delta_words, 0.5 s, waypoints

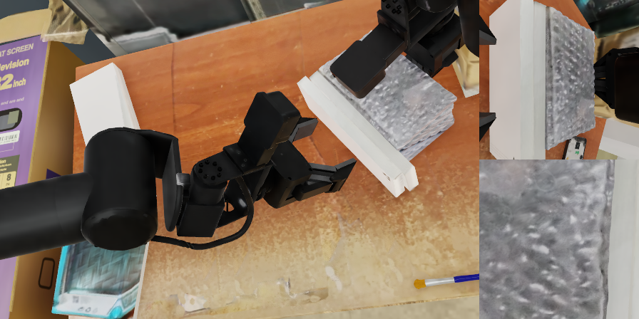R 42 704 367, -1 100 0, -64 -1 77, 0. L -89 693 267, 61 64 46, 60 0 -80, 71. Camera 739, -28 90 34, 96 29 0

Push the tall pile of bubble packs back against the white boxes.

R left 3 down 16 near 4 tipnear 2 tipleft 2 L right 8 down 3 away 6 tipaway 0 close 1
